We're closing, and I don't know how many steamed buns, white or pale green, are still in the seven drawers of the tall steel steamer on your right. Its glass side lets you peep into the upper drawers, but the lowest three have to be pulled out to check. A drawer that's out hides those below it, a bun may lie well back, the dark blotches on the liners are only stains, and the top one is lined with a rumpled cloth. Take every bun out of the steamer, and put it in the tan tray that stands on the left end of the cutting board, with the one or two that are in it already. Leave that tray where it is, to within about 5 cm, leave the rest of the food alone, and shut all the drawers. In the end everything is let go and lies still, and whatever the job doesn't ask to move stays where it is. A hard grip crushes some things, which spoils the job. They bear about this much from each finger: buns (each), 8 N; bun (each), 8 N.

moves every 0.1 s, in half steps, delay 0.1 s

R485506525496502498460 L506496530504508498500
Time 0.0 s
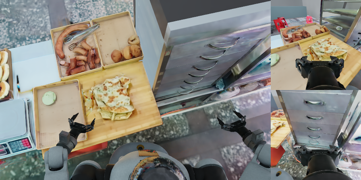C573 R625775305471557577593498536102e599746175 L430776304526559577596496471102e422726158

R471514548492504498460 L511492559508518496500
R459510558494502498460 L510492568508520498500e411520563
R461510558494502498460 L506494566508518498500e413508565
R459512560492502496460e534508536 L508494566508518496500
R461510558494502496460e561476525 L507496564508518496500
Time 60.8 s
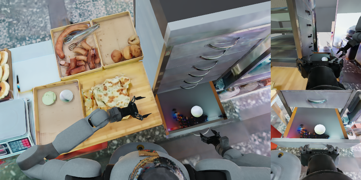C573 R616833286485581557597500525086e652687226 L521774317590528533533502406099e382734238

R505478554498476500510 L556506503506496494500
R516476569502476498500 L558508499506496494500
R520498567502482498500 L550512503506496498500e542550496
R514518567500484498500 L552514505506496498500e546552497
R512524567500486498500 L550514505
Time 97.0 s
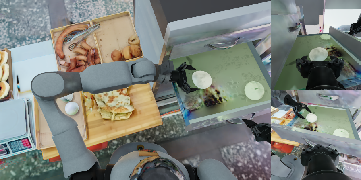C573 R615713286469572561588499547000e593629169 L575715334589545507507501400100e422657304

R497514490 L518508503
R497514490 L520508503
R497514490 L520510499
R497514490 L516508501
R497514490 L514506503
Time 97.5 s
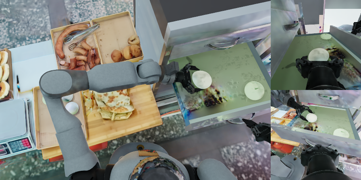C573 R615713286469572561588499547000e593629169 L580717334589545507507501400100e427658307

R497514490 L512506501
R497514490 L512506501
R497514490 L512506501
R497514490 L510506499
R497514490 L506502502
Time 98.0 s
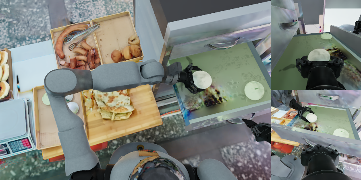C573 R615713286469572561588499547000e593629169 L583719334589545507507501400100e430659308

R497514490
R497514490
R497514490
R497514490
R497514490
R497514490
R497514490
R497514490 L500500498500502500495
R497514490 L500500498500502500495
R497514490 L500500500500500500495
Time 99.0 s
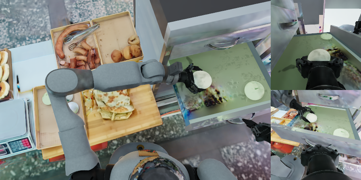C573 R615713286469572561588499547000e593629169 L583719335589545506507500400098e431659308

R497514490 L500502500500500500495
R497514490 L500502500500500500495
R497514490 L500500500500500500495
R497514490 L500500500500500500495
R497514490 L500500500500500500495
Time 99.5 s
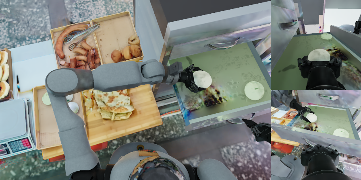C573 R615713286469572561588499547000e593629169 L584719335589545506507500400091e431659308

R497514490 L498500500500500500495
R497514490 L498500500500500500495
R497514490 L500500500500500500495
R497514490 L500500500500500500495
R497514490 L500500500500500502495
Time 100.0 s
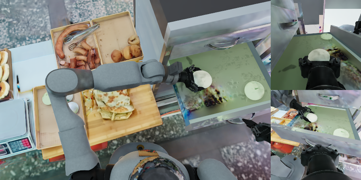C573 R615713286469572561588499547000e593629169 L584719335589545507507500400086e431659308

R497514490 L500500500500500502509
R497514490
R497514490
R497514490
R497514490
R497514490
R497514490
R497514490
R497514490
R497514490
R497474488494500500540 L488462499
R497436488494500500540 L476424497
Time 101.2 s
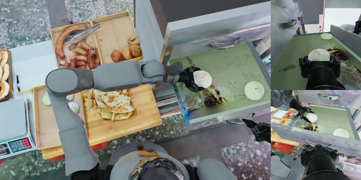C573 R615713285468573560588500547003e593629169 L583718334588546506507500400085e430658307

R508400498498500498540 L448404497
R512386503500500496540e478496495 L425416490502496498500
R512430505500502496540e495508490 L421452484500494498500
R506474506502500496540 L431478476500496498500
R500498500500500500535 L433494476500496500500
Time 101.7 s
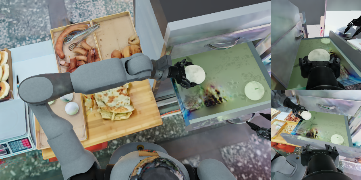C573 R615694285469575559588500547073e588627168 L567701333589545509510500401085e415651298

R500500500500500500522 L453494485
R500500500500500500511e513518489 L453494485500496500500
Re517520487 L439496483500494500500
R498498502 L429494482500494498500
L455498484
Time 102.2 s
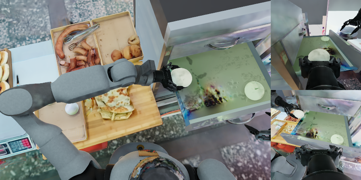C573 R615693285469575559588500547102e589630167 L552700329588545513515500401085e401653289

L453500489500496500500
L439502489502494500500
Re513518489 L427500490502492500500
Re515520489 L453502489
R498498502 L454504493500496498500
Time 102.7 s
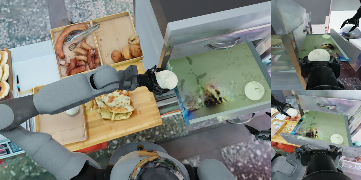C573 R615694285469575559588500547102e590631166 L537700327587546518520500402085e388657277

L440508497500494498500
L428512500500490500500e454522436
L454506499e472508455
L454510501500494498500
L442516507500492498500
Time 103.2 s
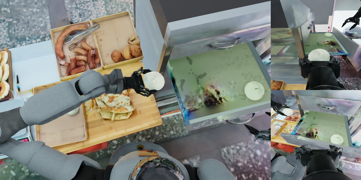C573 R615694285469575559588500547102e591632165 L523702327586545523526500403085e379662265

L432520510500490498500
L456510504500494498500
L456514506500494498500
L445520513502492500500
L435524518500488498500
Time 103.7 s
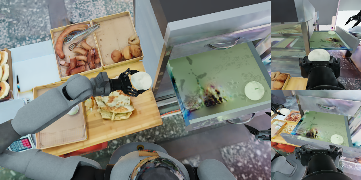C573 R615694285469575559588500547102e591632165 L509707330585545529532501405085e372670253

L458514510500492498500
L458516508500494498500
L445520511500492500500
L433524520500488498500
Re506508496 L457516514502492498500
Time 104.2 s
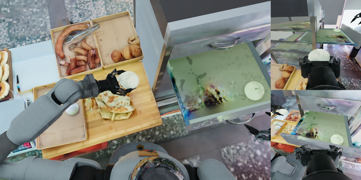C573 R615694285469575559588500547102e591632165 L495712333582545536540501408085e369680242

Re506508496 L457518510500492498500
L444522509500492498500
L433528514500488498500
L455520510500492498500
L456520504500492498500
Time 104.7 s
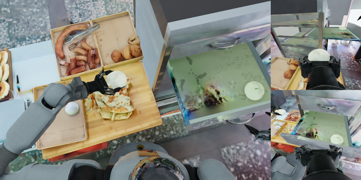C573 R615694285469575559588500547102e592633165 L481718336579544543547501412085e367688231

L444526505500490500500
L434530508500488498500
L456520504500492498500
L454522503498492500500
L446528499500492500500
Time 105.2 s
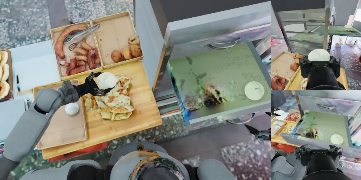C573 R615693285469575559588500547102e592633165 L468724337576544548554500416085e368696221

L432532504500488498500
L454520503500492498500
L456522498500492500500
L446528495500490500500
L436534495500488500500
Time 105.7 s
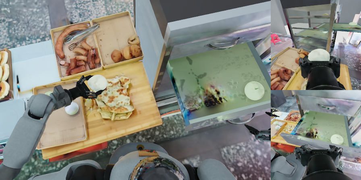C573 R615694285469575559588500547102e592633165 L455732337572544554560500420085e370701211

L456520498500492500500
L456520494500492500500
L445528491500492500500
L435536490500488500500
L456524494500492500500
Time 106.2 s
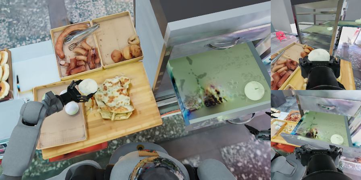C573 R615694285469575559588500547102e592633165 L441739335567545559567500425085e374705202

L457524490500492500500
L447530487500492500500
L437538483498488500500
L455524490500492500500
L457524488500494500500
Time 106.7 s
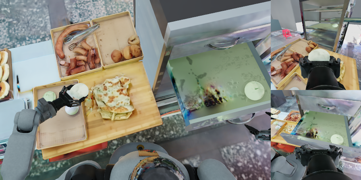C573 R615694285469575559588500547102e592633165 L428747332562546564572499431085e377707194

L447532485500492502500
L435540484498488500500
L457526488500492500500
L457526488500492500500
L449532485500490500500
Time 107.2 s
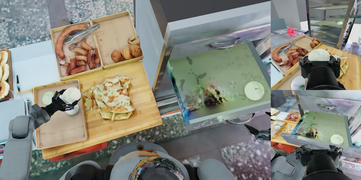C573 R615694285469575559588500547102e592633165 L416754329557546568577500436085e380708188

L435542482498488502500
L455528486498492500500
L457526486500494500500
L449532483500492500500
L435542480498488502500
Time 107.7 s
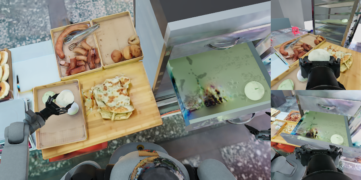C573 R615694285469575559588500547102e592633165 L404761326552547572581500442085e382708185

L455528486498492502500
L457528486498492500500
L449532485500492500500
L437540479498490500500e512516491
L453528485498492500500e510516493
